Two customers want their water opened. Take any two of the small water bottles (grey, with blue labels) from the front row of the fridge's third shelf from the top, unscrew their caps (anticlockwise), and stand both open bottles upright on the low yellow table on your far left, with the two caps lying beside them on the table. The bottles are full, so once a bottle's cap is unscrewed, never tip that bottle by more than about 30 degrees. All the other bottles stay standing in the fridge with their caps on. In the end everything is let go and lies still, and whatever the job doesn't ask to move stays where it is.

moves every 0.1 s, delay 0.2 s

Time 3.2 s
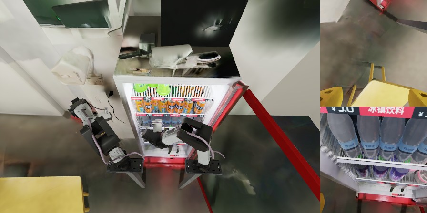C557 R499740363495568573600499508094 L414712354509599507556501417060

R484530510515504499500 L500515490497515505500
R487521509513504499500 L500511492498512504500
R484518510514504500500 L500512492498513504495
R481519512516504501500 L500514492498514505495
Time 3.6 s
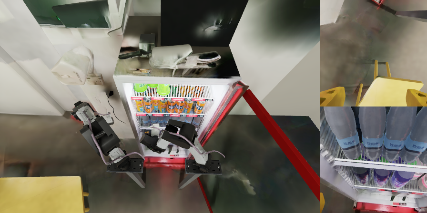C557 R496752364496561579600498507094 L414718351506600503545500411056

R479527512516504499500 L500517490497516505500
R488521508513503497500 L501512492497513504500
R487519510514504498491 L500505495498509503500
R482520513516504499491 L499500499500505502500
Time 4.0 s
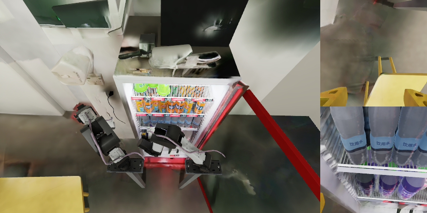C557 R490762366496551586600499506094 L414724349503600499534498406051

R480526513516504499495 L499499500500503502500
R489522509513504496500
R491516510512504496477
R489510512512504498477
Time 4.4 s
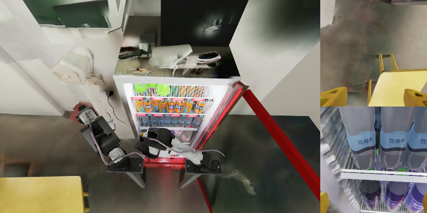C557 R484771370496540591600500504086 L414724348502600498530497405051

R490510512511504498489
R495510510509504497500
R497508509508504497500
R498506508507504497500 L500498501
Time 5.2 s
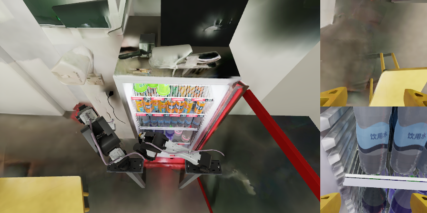C557 R478779374497528596600498503063 L414724348501600498528498404051

R501504506504504499500
R502502505504504499500
R503499504503504500500
R504499504503504500500
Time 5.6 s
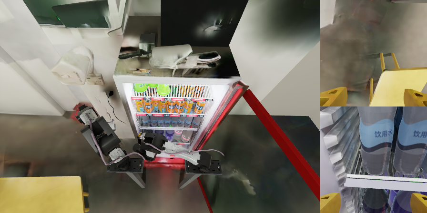C557 R476781375497525597600497503063 L414724348501600498528498404051

R504499504503504501500
R504499504502504501500
R504500503502504500500
R503500502501503500500
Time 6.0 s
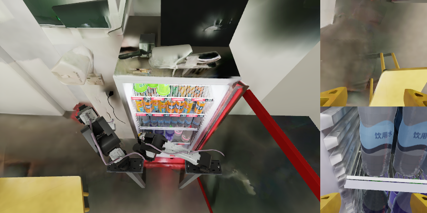C557 R476781375498523597600497502063 L414724348501600498528498404051

hold
hold
hold
hold
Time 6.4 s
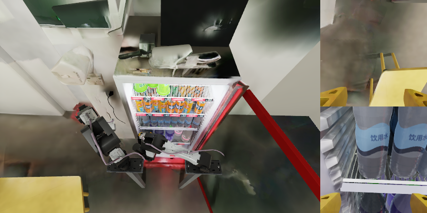C557 R477781376501522598600496500063 L414724348501600498528498404051

hold
hold
hold
R498500515
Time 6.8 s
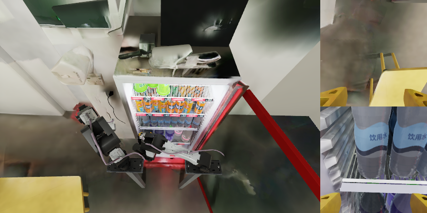C557 R477781376502522598600497499063 L414724348501600498528498404051

R496499530500502500500
R495499536
R495499538
R493501534498497497500
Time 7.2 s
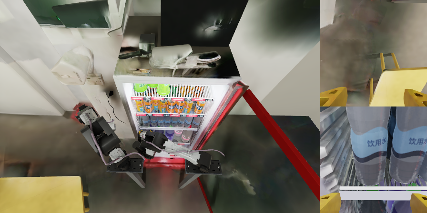C557 R477781382505521598600499495063 L414724348501600498528498404051

R493503528498496497500
R493503524498496498500
R493503519498495497500
R494503516498495497500
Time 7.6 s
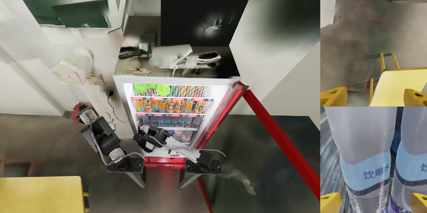C557 R478780394508521598600500492063 L414724348501600498528498404051

R494503510499495497500
R494502508499495498500
R494502508499496498500
R494501509499496499500
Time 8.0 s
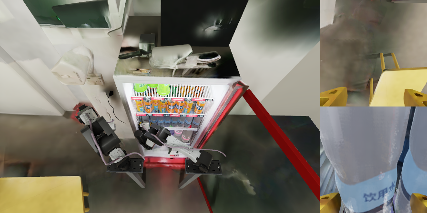C557 R478781399508521597600499493063 L414724348501600498528498404051

R495500510499497499500
R496501510499497499500
R497501510499497499500
R498502509499497498500
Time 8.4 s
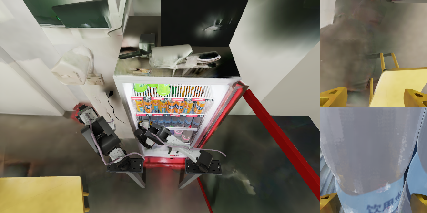C557 R477781401507521598600499493063 L414724348501600498528498404051

R499502506499497498500
R500502505499498498500
R500502505
R500502505
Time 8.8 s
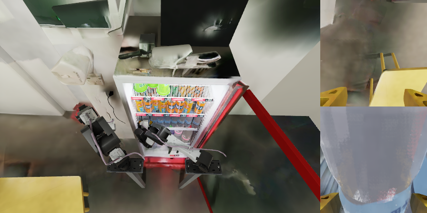C557 R476781402506521598600499494063 L414724348501600498528498404051

R500501505
R501501504
R501501503
R502501502
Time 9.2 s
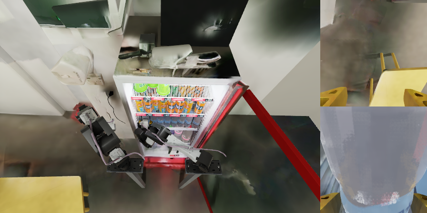C557 R476781403505522598600498496063 L414724348501600498528498404051

R502500501
R502500501
R502500501
hold
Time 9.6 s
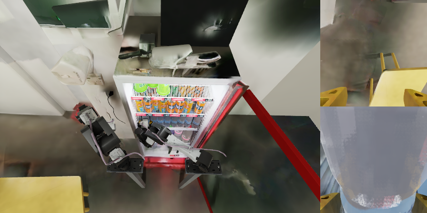C557 R476781403504522597600497496063 L414724348501600498528498404051

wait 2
R501500500500500500460
R501500500500500500460
R500500499500500500460
R500500499500500500460
R500500499500500500460
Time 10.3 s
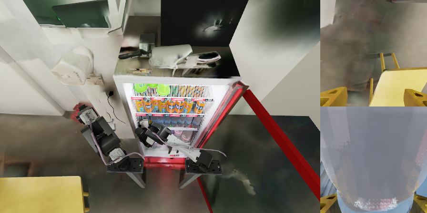C557 R476781404504522597600497496054 L414724348501600498528498404051

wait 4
R500497493
R500494487
R500495473500498500490
R499495459500497500490
R498495451500496500490
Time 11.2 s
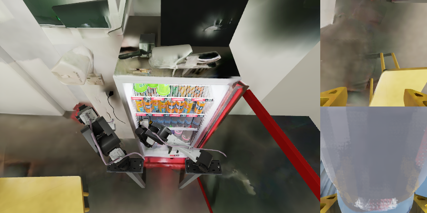C557 R477781403504522597600498497054 L414724348501600498528498404051

R493494456500496500490
R487494454500493500490
R483493452499490500490
R480492446499488500490
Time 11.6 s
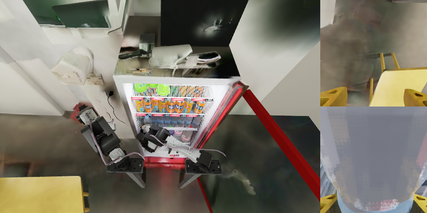C557 R480781394504522598600497496054 L414724348501600498528498404051

R478490456499489502490
R470477463502488507490
R465471465502486510490
R467469467502487508490
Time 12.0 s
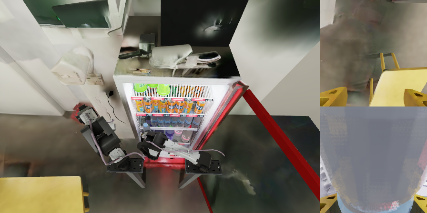C557 R480787377494527596599489510054 L414724348501600498528498404051

R458468471502482507490
R449463475502478509490
R444461479502475509490
R443463479502472506490
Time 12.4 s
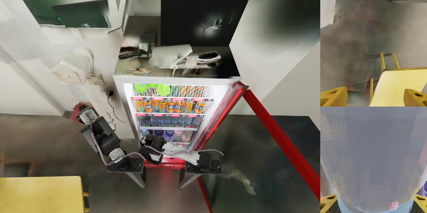C557 R477787368479530593597491524054 L414724348501600498528498404051

R437461478502471507490
R433459477502469507490
R443459482503477508490
R438454483503476510490
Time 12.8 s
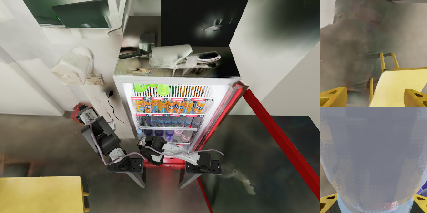C557 R469788363458533584588492547054 L414724348501600498528498404051

R446452489504483512490
R437448487504480513490
R442446491504485514490
R447445494505489515490
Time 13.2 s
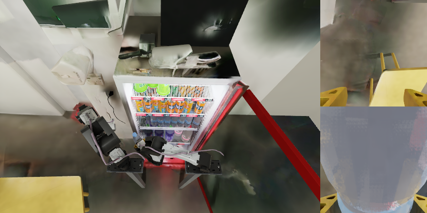C557 R462790358443538573576491564054 L414724348501600498528498404051

R454445498505493514490
R458445500505495514490
R444442497505489515490
R444442498505490515490
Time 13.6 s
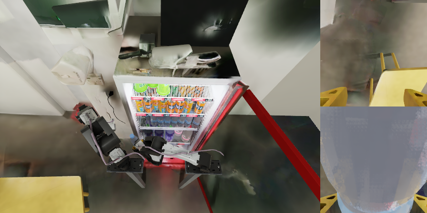C557 R458790356437539567570492571054 L414724348501600498528498404051

R450444499505491515490
R448448496504488513490
R451454494503487511490
R441452492503482511490
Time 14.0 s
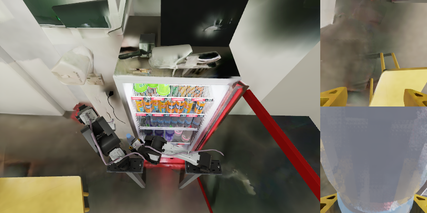C557 R452786356431536563566494575054 L414724348501600498528498404051

R448451495504486512490
R441447494504483513490
R450448496504487513490
R451449495504487513490
